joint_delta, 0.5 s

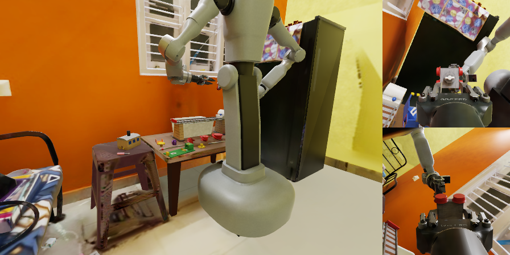R joints -81 37 -26 93 -54 31 54, 231 -58 440, 53 82 21, 39 -46 80, 60. L joints 68 -45 1 -94 -40 12 72, 251 14 454, -20 -97 -14, -87 11 48, 42. Camera -814 885 450, 81 -53 -25, -54 -84 1

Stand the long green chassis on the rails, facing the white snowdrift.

R500500500500500500500459 L494510512501489493494501
